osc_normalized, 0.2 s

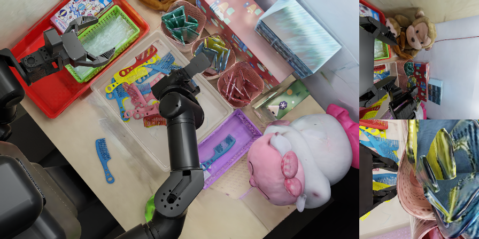R 575 -13 14, 35 -3 -94, -7 -100 0, 45. L 469 221 226, 94 -17 -29, -17 -98 1, 94. Camera 400 -159 1262, 5 6 -100, 76 -66 0

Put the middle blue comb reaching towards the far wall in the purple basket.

[-0.002, 0.003, 0.005, 0.000, 0.000, 0.000, 0.45, 0.000, 0.000, 0.000, 0.000, 0.000, 0.000, -1.00]
